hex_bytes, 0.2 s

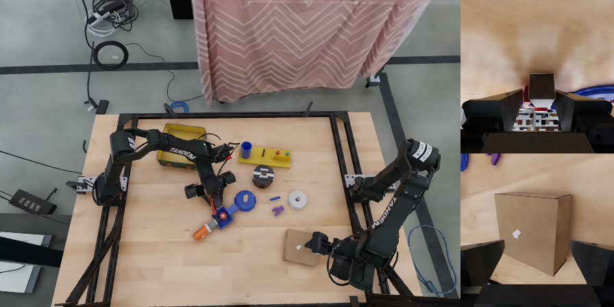R 284 952 110, -56 82 11, 80 57 -17, 78. L -56 1005 284, 26 69 -68, 93 0 36, 40. Camera 1019, 0 90 43, 100 0 0

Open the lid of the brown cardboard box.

80179B8427FF80981B000800800800800800800FFF
